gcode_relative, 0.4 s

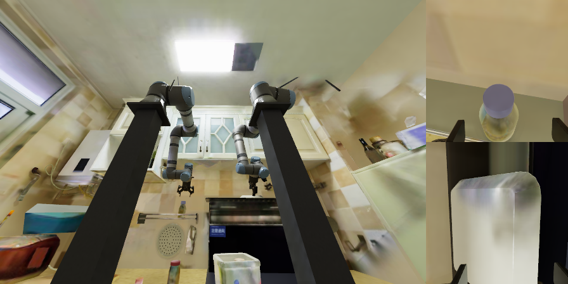R 655 -354 524, 76 0 -65, -65 0 -76, 87. L 769 241 508, 69 15 -71, 21 -98 0, 88. Camera -459 -25 305, 83 1 55, 0 -100 0

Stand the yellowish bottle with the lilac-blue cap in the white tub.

T1 G91 G1 X0.0 Y0.0 Z0.0 A0.0 B0.0 C0.0 S87.6
T2 G91 G1 X11.7 Y9.7 Z-11.4
